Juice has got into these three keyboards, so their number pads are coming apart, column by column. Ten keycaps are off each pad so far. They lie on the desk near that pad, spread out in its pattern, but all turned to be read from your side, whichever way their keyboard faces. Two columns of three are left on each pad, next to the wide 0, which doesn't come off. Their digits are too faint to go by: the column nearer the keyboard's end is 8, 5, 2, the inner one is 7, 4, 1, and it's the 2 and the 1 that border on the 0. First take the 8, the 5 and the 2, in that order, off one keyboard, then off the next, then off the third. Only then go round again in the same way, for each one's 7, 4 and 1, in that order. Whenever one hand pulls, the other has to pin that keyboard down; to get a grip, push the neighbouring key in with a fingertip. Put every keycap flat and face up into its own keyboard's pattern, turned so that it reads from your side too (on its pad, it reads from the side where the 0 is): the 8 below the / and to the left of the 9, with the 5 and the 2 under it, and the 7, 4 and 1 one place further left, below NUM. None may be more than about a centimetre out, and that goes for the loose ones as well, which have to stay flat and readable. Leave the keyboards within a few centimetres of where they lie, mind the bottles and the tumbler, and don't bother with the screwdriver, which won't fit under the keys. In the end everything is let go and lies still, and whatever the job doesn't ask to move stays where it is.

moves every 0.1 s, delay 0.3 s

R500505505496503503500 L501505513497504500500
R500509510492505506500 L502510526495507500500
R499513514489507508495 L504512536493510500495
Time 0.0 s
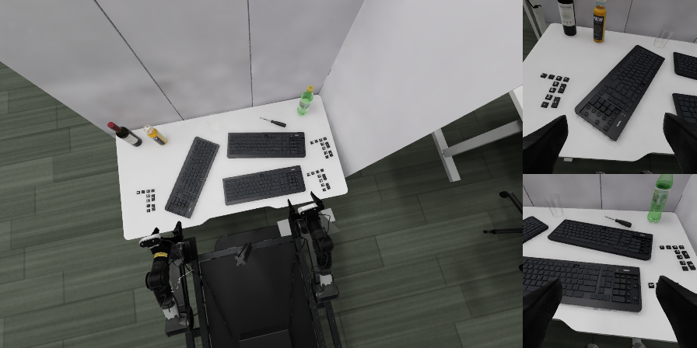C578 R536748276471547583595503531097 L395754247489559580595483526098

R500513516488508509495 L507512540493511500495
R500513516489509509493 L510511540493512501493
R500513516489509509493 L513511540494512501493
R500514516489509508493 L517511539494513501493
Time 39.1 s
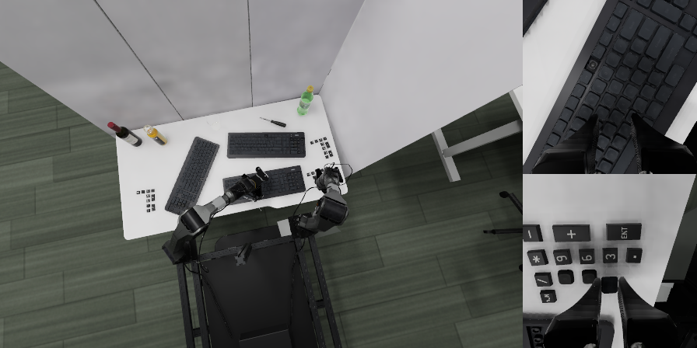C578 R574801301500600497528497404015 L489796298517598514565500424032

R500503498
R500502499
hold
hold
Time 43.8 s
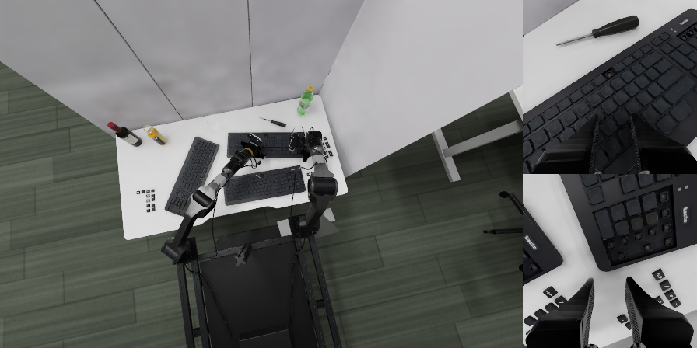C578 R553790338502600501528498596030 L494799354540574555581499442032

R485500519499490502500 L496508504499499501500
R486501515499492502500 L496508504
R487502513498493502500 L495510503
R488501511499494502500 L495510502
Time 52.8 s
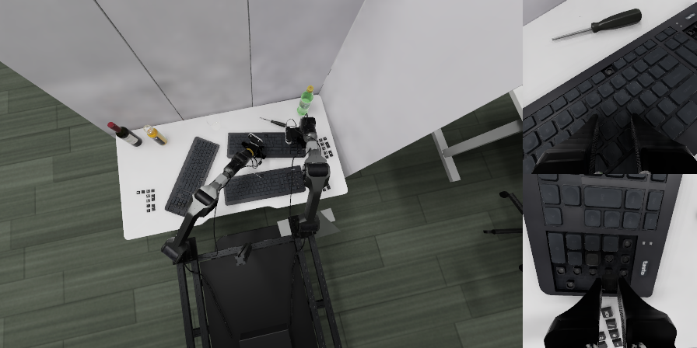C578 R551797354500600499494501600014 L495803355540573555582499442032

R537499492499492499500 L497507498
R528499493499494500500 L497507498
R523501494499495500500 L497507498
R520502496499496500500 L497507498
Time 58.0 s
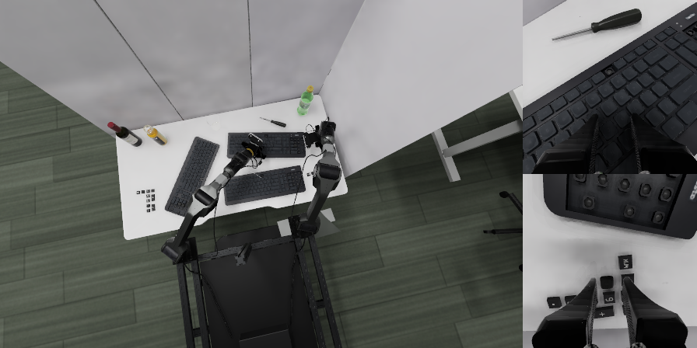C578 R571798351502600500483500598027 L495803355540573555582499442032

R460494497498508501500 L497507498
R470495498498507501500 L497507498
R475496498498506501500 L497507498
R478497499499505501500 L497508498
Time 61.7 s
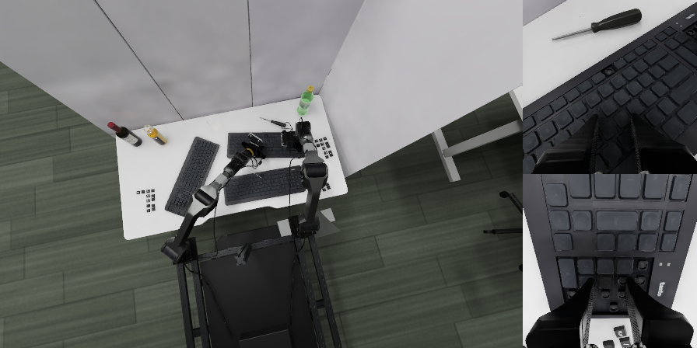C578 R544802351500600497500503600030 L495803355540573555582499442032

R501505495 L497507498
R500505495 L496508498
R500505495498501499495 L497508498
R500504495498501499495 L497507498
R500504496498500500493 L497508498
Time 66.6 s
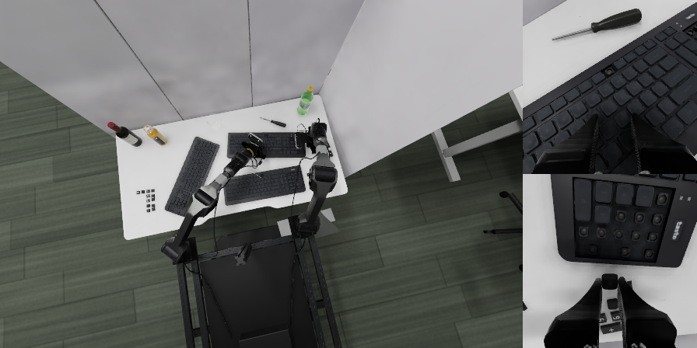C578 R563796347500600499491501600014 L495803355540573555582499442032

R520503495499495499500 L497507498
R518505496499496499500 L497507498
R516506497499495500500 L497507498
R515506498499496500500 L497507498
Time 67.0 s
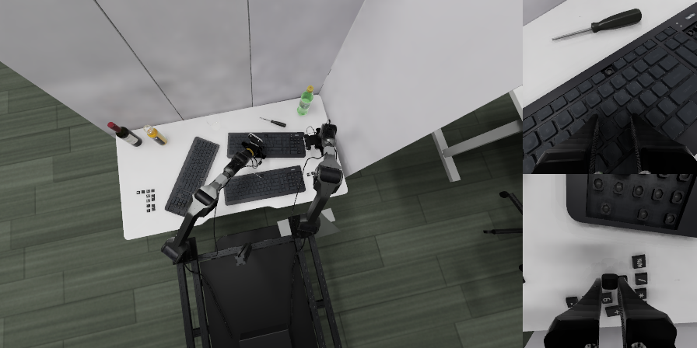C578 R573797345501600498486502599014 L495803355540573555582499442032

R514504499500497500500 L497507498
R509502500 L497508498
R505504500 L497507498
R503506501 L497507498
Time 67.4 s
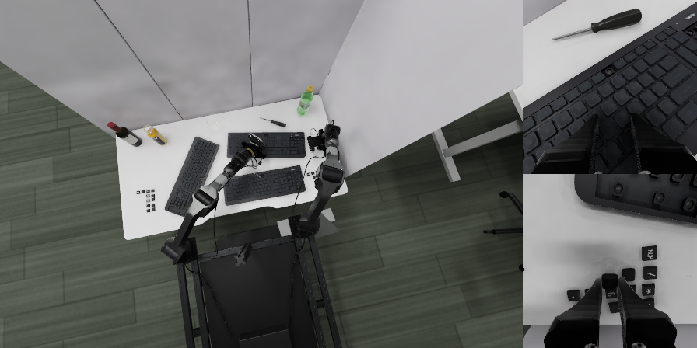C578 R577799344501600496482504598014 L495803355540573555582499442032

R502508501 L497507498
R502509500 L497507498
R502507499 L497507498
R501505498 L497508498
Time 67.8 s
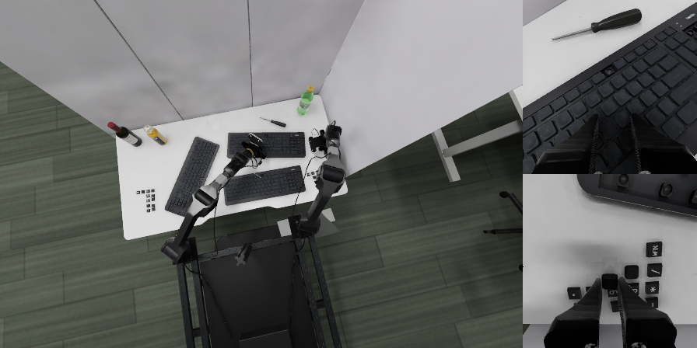C578 R579800344501600496482504598014 L495803355540573555582499442032

R501504497 L497507498
R501503497 L497507498
R501503497 L497508498
R501503497 L497507498
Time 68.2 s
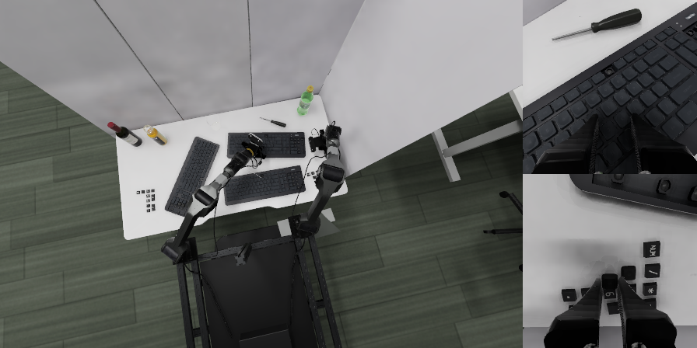C578 R579801345501600497482503598014 L495803355540573555582499442032

R501503497 L497507498
R501502498 L497508498
L497507498
L497507498
L497507498
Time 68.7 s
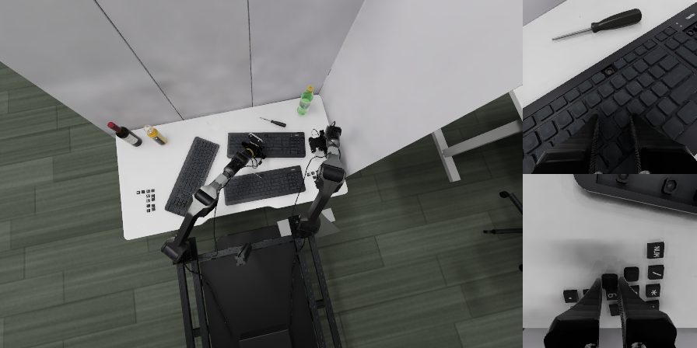C578 R579802344501600496481504598014 L495803355540573555582499442032

L497507498
L497507498
R500502500 L497508498
R499504500 L497508498
R499505500 L497507498
R500505500 L497507498
R500505500 L497508498
R500504500 L497508498
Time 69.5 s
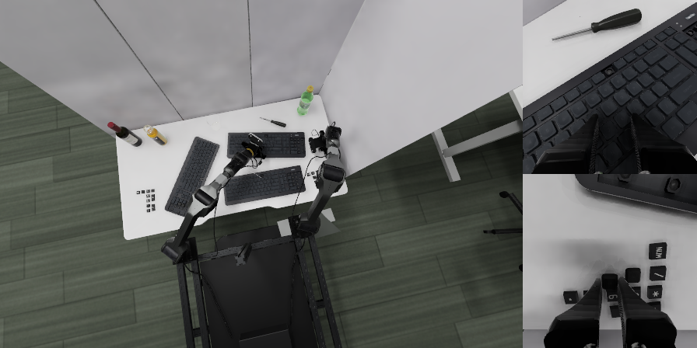C578 R579802344501600496481504598014 L495803355540573555582499442032

R500503500 L497507498
R500502500 L497507498
R500501500500500499514 L497508498
L497507498
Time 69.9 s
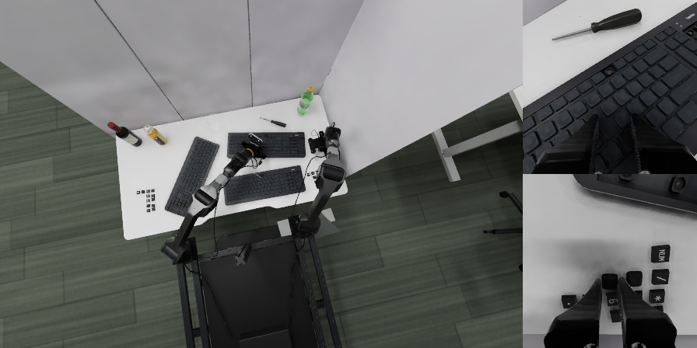C578 R579804344501600496481504598014 L495803355540573555582499442032

R500500500499500500496 L497507498
R501500500500500500493 L497508498
L497508498
R500499502 L497507498
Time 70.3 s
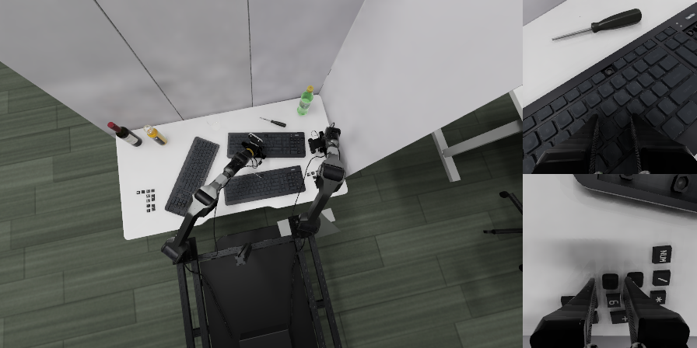C578 R579805344501600496481504598022 L495803355540573555582499442032

L497507498
L497508498
R500492501501500499500 L496508498
R500485501503500499500 L497507498
R491479501503503499500 L497508498
R480477501503505500500 L497507498
R470481500502506500512 L497507498
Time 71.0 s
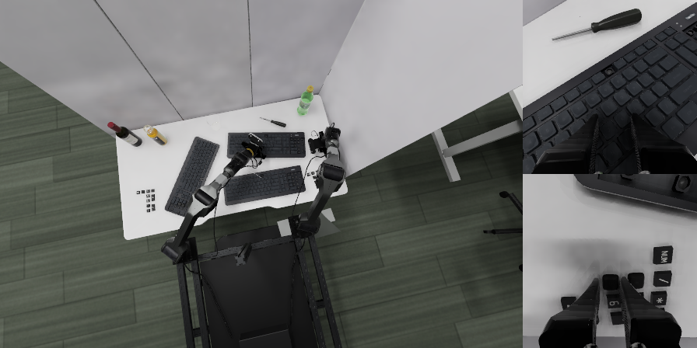C578 R579804344501600497480503598019 L495803355540573555582499442032

R464485498500506501512 L497508498
R462489496499507501506 L497508498
R462492496498507502500 L497507498
R462495496497506502500 L497507498
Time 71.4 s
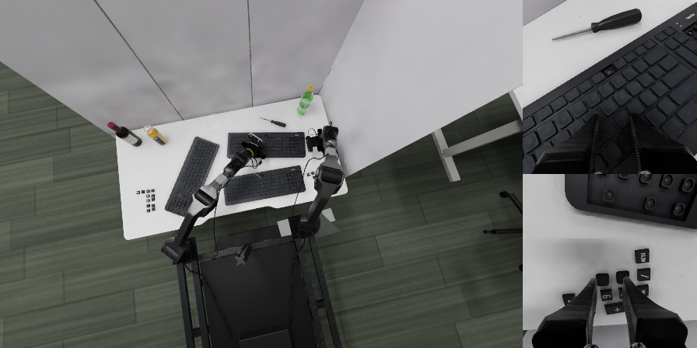C578 R572797346502600501486499599030 L495803355540573555582499442032

R462496497497506501500 L497507498
R462497497497506501500 L497508498
R464498498498506501500 L497508498
R474498498498505501500 L497507498
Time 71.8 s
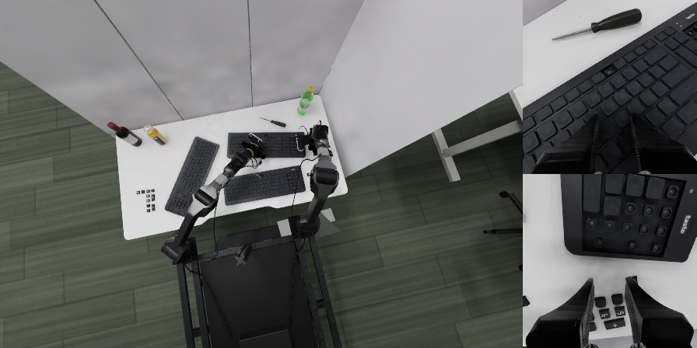C578 R560796346501600500492500600030 L495803355540573555582499442032

R478499499498504501500 L497507498
R481500499498503501500 L497507498
R481501500498503501500 L496508498
R483501499498503501500 L497508498
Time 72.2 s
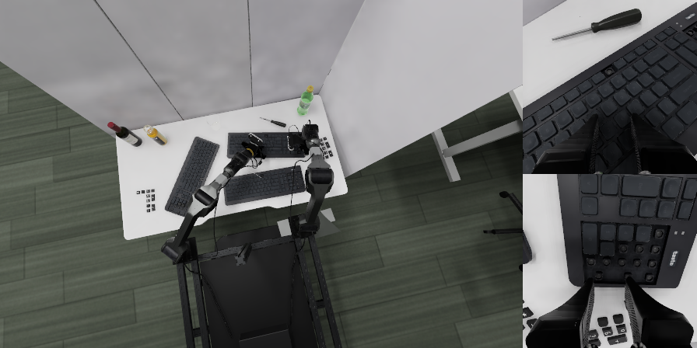C578 R551796345501600498497502600030 L495803355540573555582499442032

R485501499498503501500 L497507498
R489500499 L497507498
R492502499 L497508498
R495505499 L497508498
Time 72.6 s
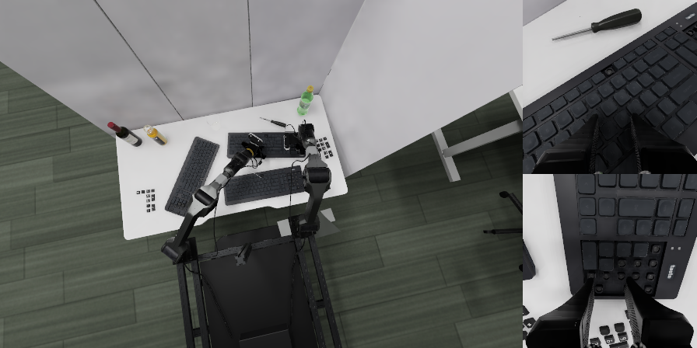C578 R547796346501600498499503600030 L495803355540573555582499442032

R495507500 L497507498
R495508500 L497507498
R496506500 L497507498
R496503500 L497507498
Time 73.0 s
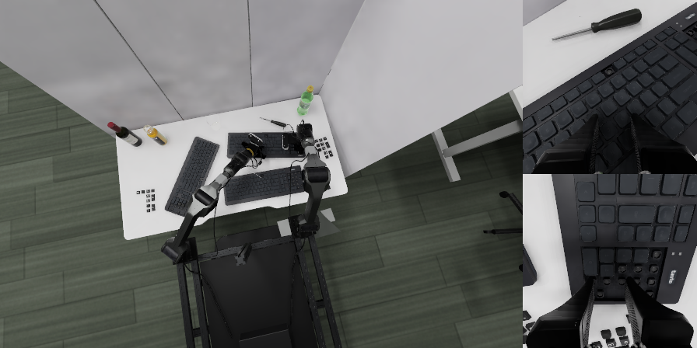C578 R546797345501600496500504600030 L495803355540573555582499442032

R496502499 L497508498
R496502499 L497508498
R496502499 L497507498
R496502499 L497507498
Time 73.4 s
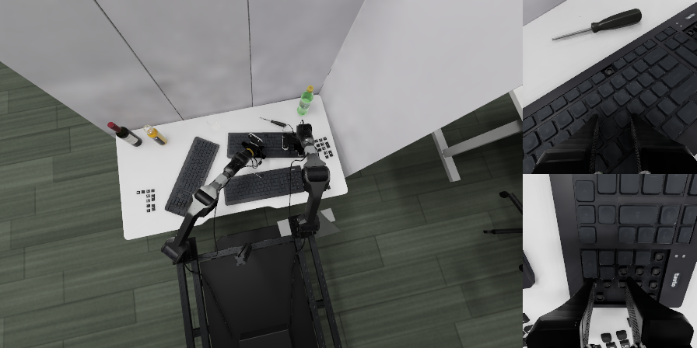C578 R545798345501600496500504600030 L495803355540573555582499442032

R496502499 L497508498
R497501499 L497508498
R498501499 L497508498
L497507498
L497507498
L497508498
L497508498
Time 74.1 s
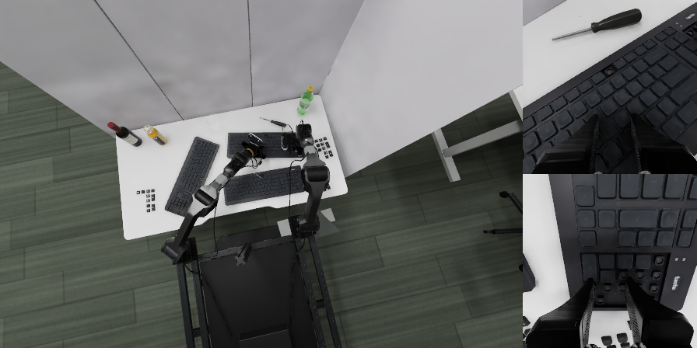C578 R545799345500600496501504600030 L495803355540573555582499442032

R500502500 L497508498
R500504500 L497507498
R500506500 L497507498
R500506500 L497508498
R500506500 L497507498
R500506500 L497508498
R500505499 L497507498
R500505498 L497507498
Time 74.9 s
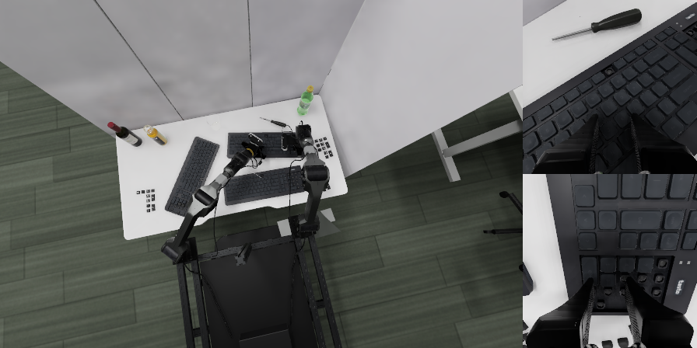C578 R544801345500600496501504600030 L495803355540573555582499442032

R500505498 L497508498
R501505497 L497507498
R501504497 L497507498
R501503498 L496507498
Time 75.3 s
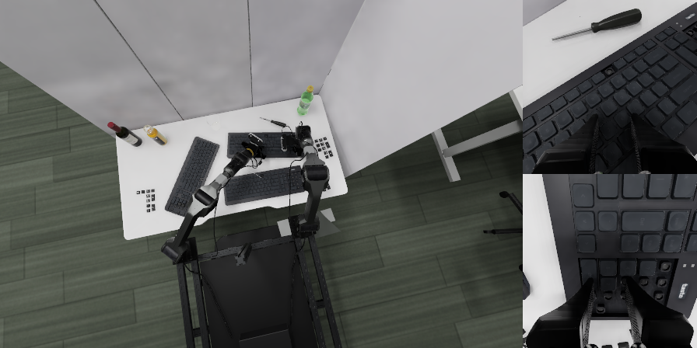C578 R544802345500600496501504600030 L495803355540573555582499442032

R501503497 L497507498
R501503497 L497508498
R501503498499500499495 L497508498
R501503498499500499495 L497507498
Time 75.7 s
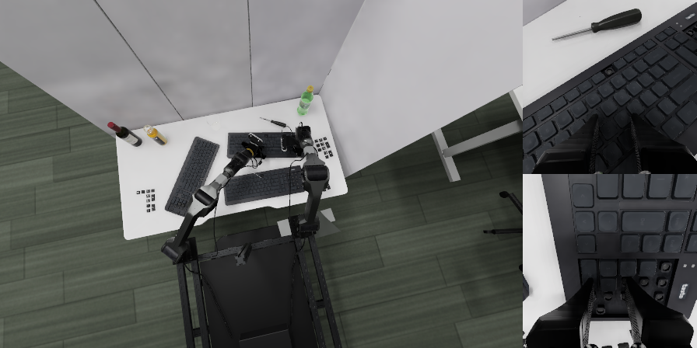C578 R544802345500600497501503600030 L495803355540573555582499442032

R501503498499500500493 L497507498
R500503499500499500493 L497507498
R500503499500499500493 L497507498
R501502500500500500493 L497507498
R501503501500500500493 L497508498
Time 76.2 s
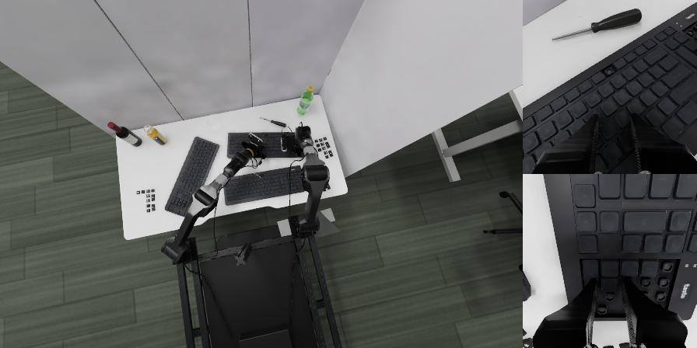C578 R544802344500600496501504600023 L495803355540573555582499442032

R501503500500500499493 L497507498
R501502499499500499494 L497507498
R501502499499500500495 L497508498
R500502499499500500495 L497508498
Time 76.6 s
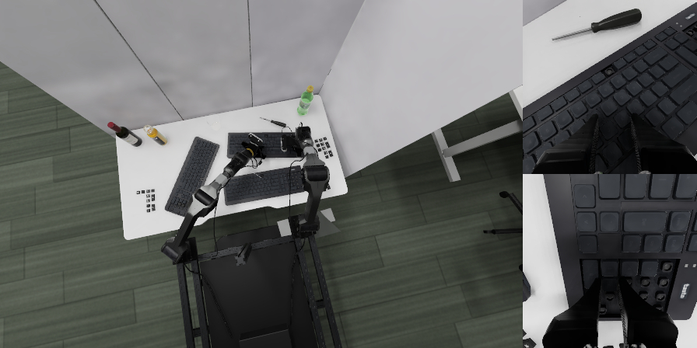C578 R544802345500600497501503600016 L495803355540573555582499442032

R500495500500500500507 L497507498
R500488501501500500500 L497508498
R500484501502500500500 L497508498
R500481502503500500500 L497507498
R500481502503500500500 L497507498
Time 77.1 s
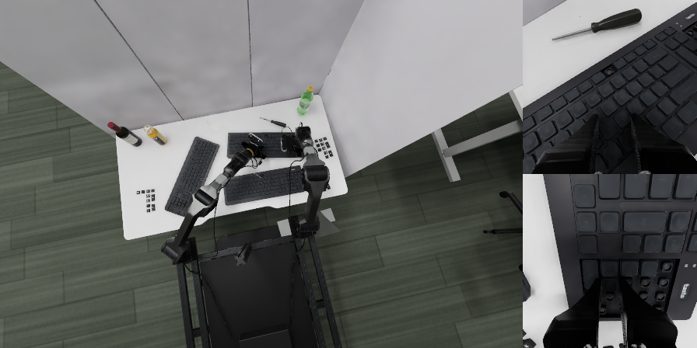C578 R544802345500600497501503600015 L495803355540573555582499442032

R500482501503499500500 L497507498
R500482501503499500500 L497507498
R500482502 L497507498
R500482502 L497508498
R500482501 L497508498
R500484501 L496507498
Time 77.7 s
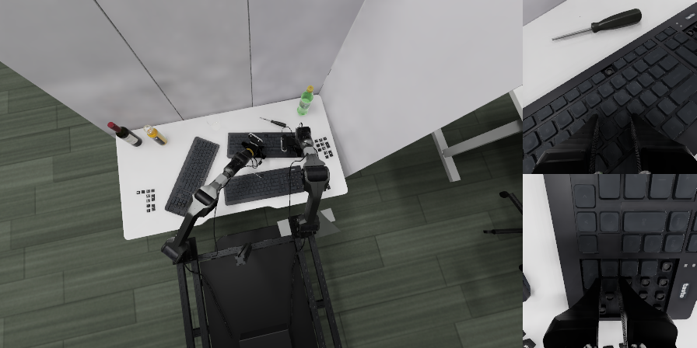C578 R544802345500600498501502600015 L495803355540573555582499442032

R500486501 L497507498
R500496503 L497508498
R499501504 L497507498
R499502504 L497508498
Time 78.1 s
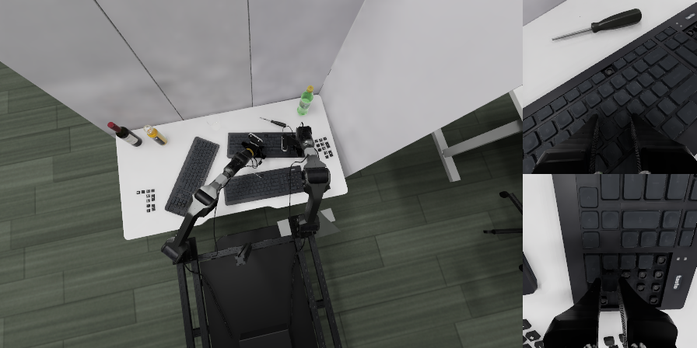C578 R544797344500600499501501600015 L495803355540573555582499442032

R500502503 L497508498
R500503502 L497507498
R500502502 L497507498
R500502501 L497508498
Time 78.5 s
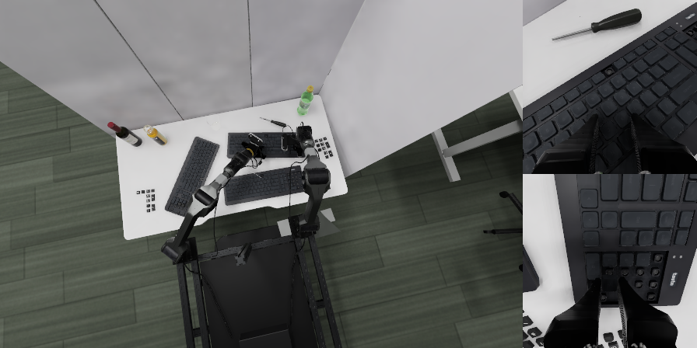C578 R544797344500600499501501600015 L495803355540573555582499442032

L497507498
L497507498
L497508498
R512497498500499500500 L498498500500500501500
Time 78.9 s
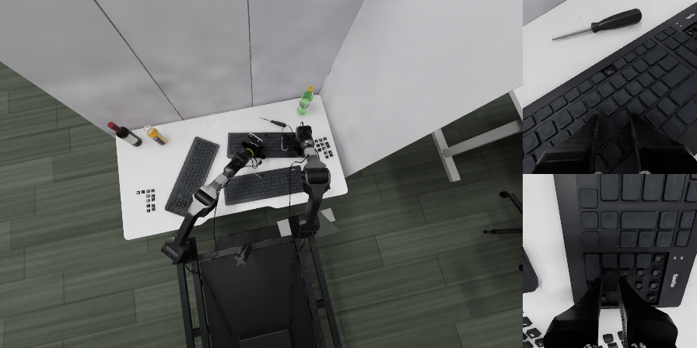C578 R544797345500600499501501600015 L495803355540573555582499442032

R524494495501497499500 L499489502502500500500
R534494493500496499500 L499483501
R540494491500496499500 L499478501502500499500
R541496491500496499500 L499473500503500498500
R540498490499495499500 L499468501503500498500
R539499490499495499500 L501469502504500498500
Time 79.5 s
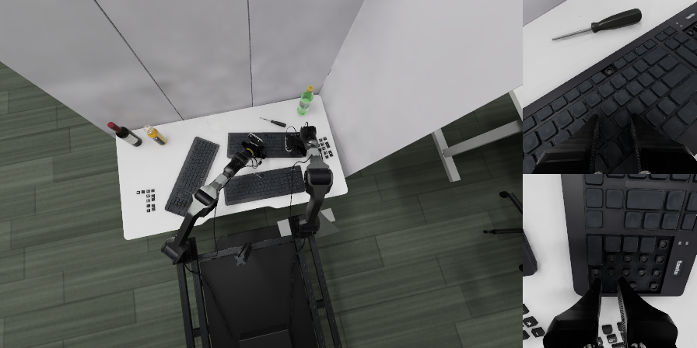C578 R552796344500600499496501600015 L494803355540574555582499442032

R539499490499495499500 L503471503504500497500
R539500489499496499500 L505471505505500496500
R536501490499496499500 L506470505505500496500
R526501492499497499500 L506470506506500496500
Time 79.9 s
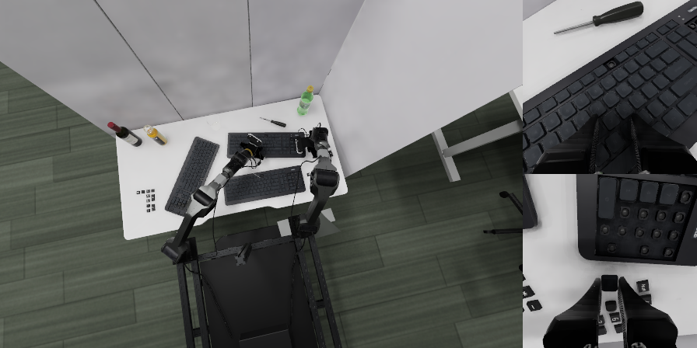C578 R564796342500600499492501600015 L493803354538576553582499443032

R521504493499497499500 L506470506506500496500
R519506495499498500500 L506473505505500496500
R517507495498498500500 L506477505505500496500
R515507496 L505482505504500497500
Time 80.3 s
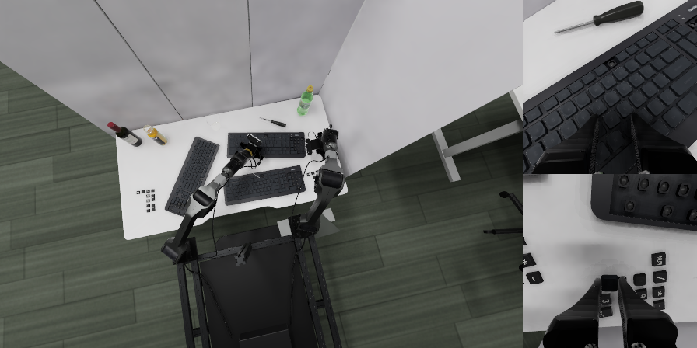C578 R575797339501600498487502599015 L492802353538576553582500443032

R513504497499499500500 L504488504503500498500
R510502499 L503493503
R507504500 L503494502
R504506500 L503495502
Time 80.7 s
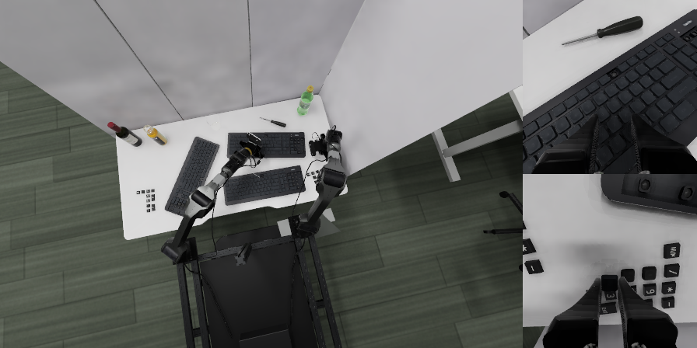C578 R579799338501600496485504599015 L492798354539574555582500443032

R503508500 L502497501
R503508499 L502498500
R503506498
R502504496
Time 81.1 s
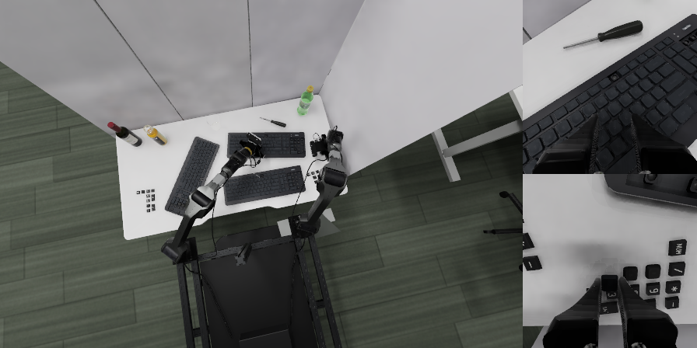C578 R580800338501600496484504599015 L493796355539573556582500443032

R502503496
R502503495
R502503495
R502503495
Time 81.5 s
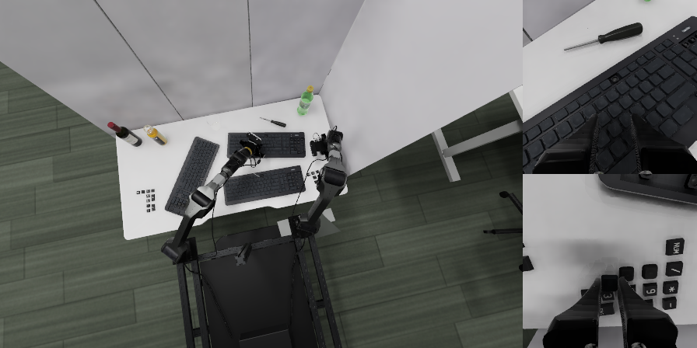C578 R580801339501600498484503599015 L493796355539573556582500443032

R502502496
R501501497
hold
hold
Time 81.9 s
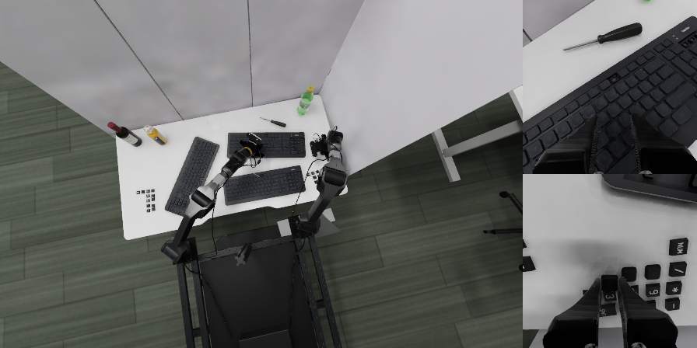C578 R581802338501600497484503599015 L493796355539573556582500443032

hold
hold
R500502500
R500504500
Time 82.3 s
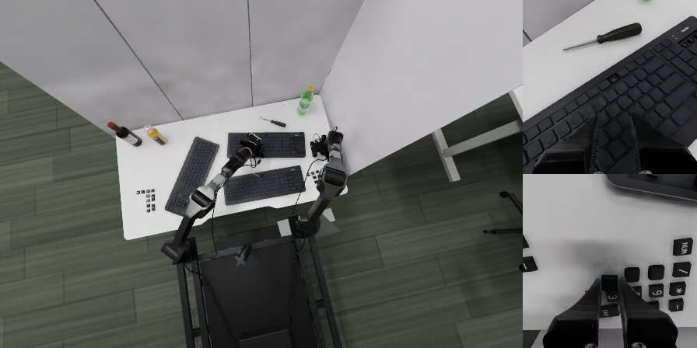C578 R581802338501600496484504599015 L493796355539573556582500443032

R500506500
R500506500
R500506500
R500505500
R500504500
R500503500
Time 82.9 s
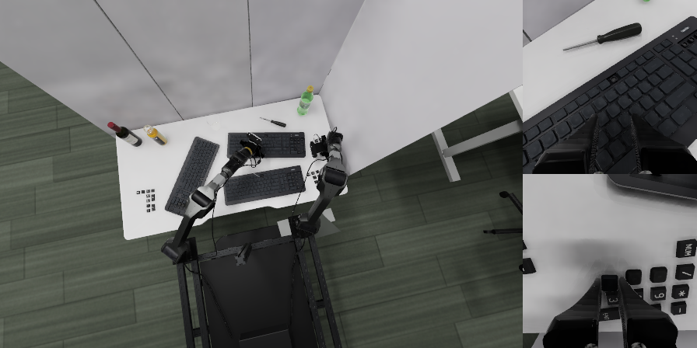C578 R581803338501600496484504599015 L493796355539573556582500443032

R500502500500500500514 L494495495499500501500
L488491490498501502500
R500495500501500500496 L482490485497501504500
R500488499503500499493 L478493484496501505500
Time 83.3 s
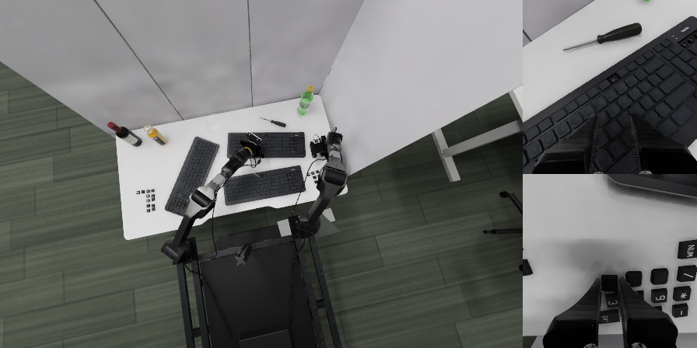C578 R581804338501600496484504599018 L493796355539573556582500443032

R489479499505502499500 L475499483495501506500
R478472500507503498500 L473504482494501507500
R469471500507505499511 L473506481494500507500
R464473501507505499511 L472507481494500506500
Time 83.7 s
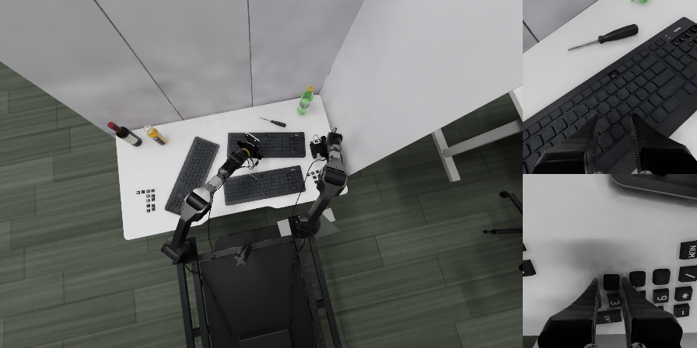C578 R581803337501600497484503599020 L489790351538574555581501442032

R461478500507504500505 L472506481494500506500
R459483500506503500500 L472506481494500507500
R458487500505503501500 L472506481494500507500
R457489500505503501500 L473507480494500506500
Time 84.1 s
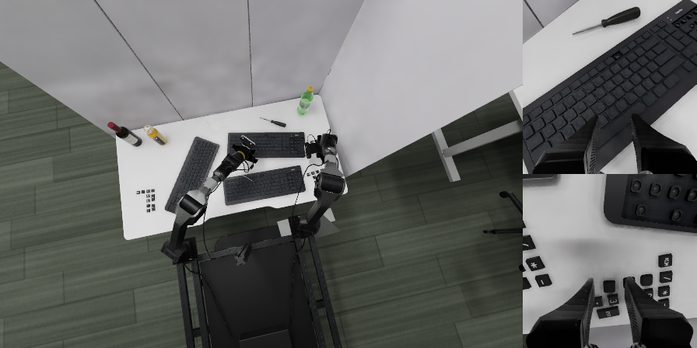C578 R570795336503600504489496599030 L481789344534579551581503441032

R457491499505503502500 L472508480494501506500
R457491499505502502500 L472508480494501507500
R457492500505502502500 L472507480495501507500
R456492500505502502500 L472507480494500506500
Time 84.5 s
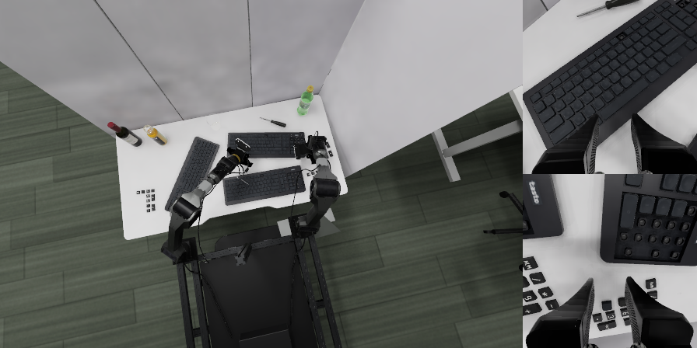C578 R558792335502600507491493599030 L475789339531582548581504441032

R456493500505502503500 L472507480494500506500
R456493499505502503500 L472508480494501506500
R456493499505502504500 L471508479494501506500
R456494499505502504500 L472508479494500506500
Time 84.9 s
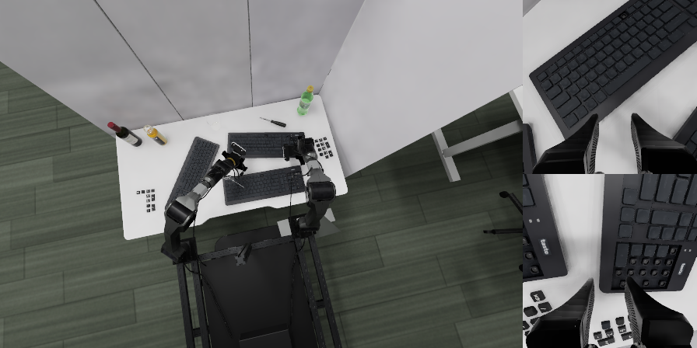C578 R542791334501599511492489599030 L468788332526586544580506440032

R456494499505502504500 L472508478494500505500
R456494499505502505500 L472508478494500505500
R456494499504503505500 L472508478494500505500
R456494499504503505500 L472507478494500505500
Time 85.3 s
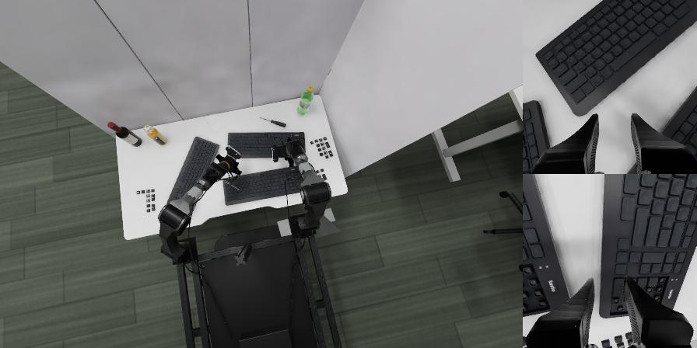C578 R530791333498599515494485599030 L461788327523588541580507440032

R455495499504503506500 L473507478494500505500
R454495501505503506500 L473508478494500505500
R453495502505503507500 L473508478494499505500
R453494503504503507500 L472508477494499505500
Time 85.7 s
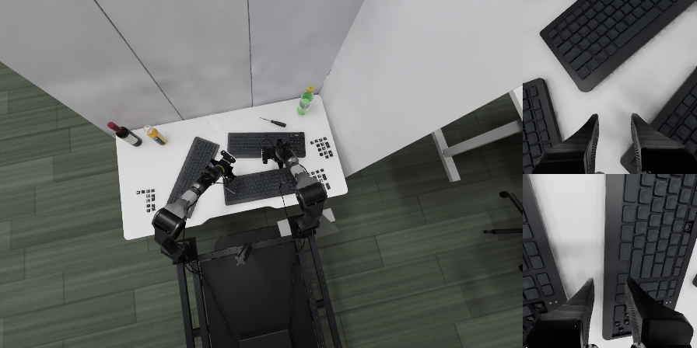C578 R517790332495598518496482598030 L454788322520591538579508440032

R453494503504504507500 L472508477494499505500
R452494502504504508500 L472508477494500505500
R452494501504505508500 L472508477494500505500
R452494501504504509500 L472508477494500505500
